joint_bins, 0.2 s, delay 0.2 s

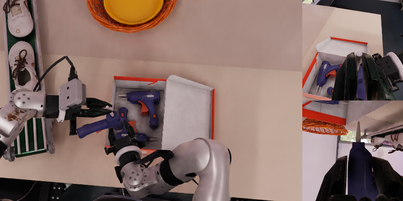R joints -105 -18 122 -26 -75 37 72, 277 80 167, 79 42 -44, -50 86 -6, 30. L joints -93 92 -85 -5 -84 10 -56, 283 96 288, 20 -90 -39, -97 -24 6, 6. Camera 78 -32 1002, 32 5 -95, 14 -99 0

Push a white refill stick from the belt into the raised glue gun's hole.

129 127 129 128 126 129 127 0 128 128 128 129 128 127 127 0
